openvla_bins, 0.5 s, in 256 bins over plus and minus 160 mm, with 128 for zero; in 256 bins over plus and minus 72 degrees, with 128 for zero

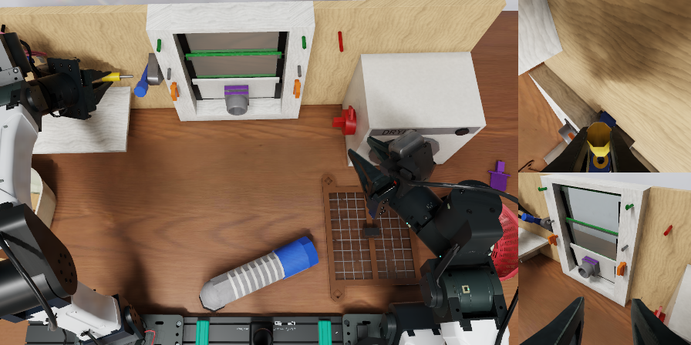R 158 -33 661, -54 -70 46, 83 -52 18, 32. L -285 -175 810, 45 -39 80, -2 -90 -43, 14. Camera 914, 0 -33 -94

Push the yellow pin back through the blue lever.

128 128 128 128 128 128 90 133 128 127 128 128 128 1
